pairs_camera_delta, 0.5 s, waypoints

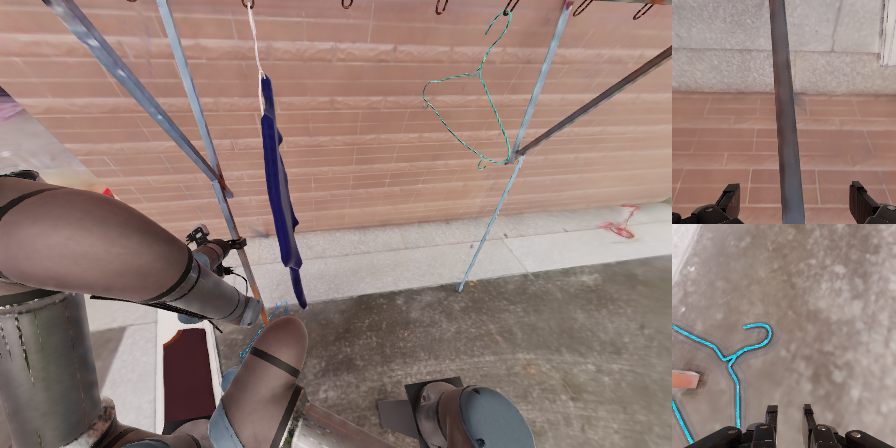R -309 650 984, 8 45 89, 40 80 -45, 22. L -415 64 843, -16 -18 97, -99 10 -14, 88. Camera 1356, 5 -64 -77

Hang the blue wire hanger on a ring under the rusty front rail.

R: position x=-48 y=+25 z=+132 rotation rx=-11.6 ry=-10.5 rz=-2.9 grip=+1 | L: position x=+0 y=+0 z=+0
